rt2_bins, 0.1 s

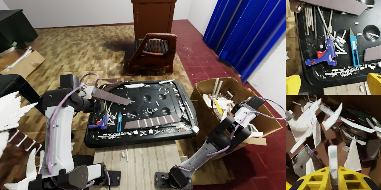R 382 -668 49, 46 -47 -75, -75 -66 -4, 8. L 277 234 246, 46 -4 -89, -1 -100 4, 79. Camera -58 -45 754, 64 3 -77, 3 -100 -2

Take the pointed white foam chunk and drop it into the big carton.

0 128 127 127 128 128 128 168 128 128 128 127 128 128 40
